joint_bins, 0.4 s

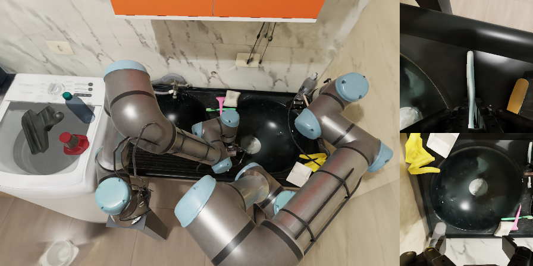R joints 45 -129 128 -109 -71 -42, 370 -367 348, 45 1 -89, -1 100 0, 87. L joints 24 -65 120 -144 -94 -79, 305 -102 16, -7 -2 -100, -23 97 0, 12. Camera -184 -7 1039, 51 3 -86, 7 -100 1

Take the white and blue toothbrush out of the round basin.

128 128 128 128 128 128 254 128 124 125 136 128 128 154
